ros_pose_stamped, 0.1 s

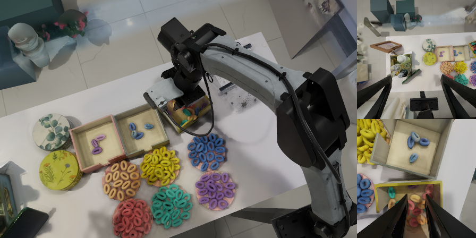R 403 -78 52, -8 38 -92, 95 30 5, 35. L 279 350 319, 48 -1 -88, -3 -100 -1, 98. Camera 150 -4 759, 28 -10 -96, -35 -94 0
right_pose: {position: {x: 0.4032, y: -0.0780, z: 0.0515}, orientation: {x: -0.577, y: -0.792, z: -0.134, w: 0.145}}
right_gripper: {position: 0.0346}
left_pose: {position: {x: 0.2794, y: 0.3503, z: 0.3195}, orientation: {x: -0.968, y: 0.014, z: -0.249, w: 0.000}}
left_gripper: {position: 0.0981}

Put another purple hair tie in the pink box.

right_pose: {position: {x: 0.3990, y: -0.0701, z: 0.0414}, orientation: {x: -0.576, y: -0.792, z: -0.125, w: 0.163}}
right_gripper: {position: 0.0342}
left_pose: {position: {x: 0.2795, y: 0.3502, z: 0.3197}, orientation: {x: -0.968, y: 0.014, z: -0.249, w: 0.000}}
left_gripper: {position: 0.0982}
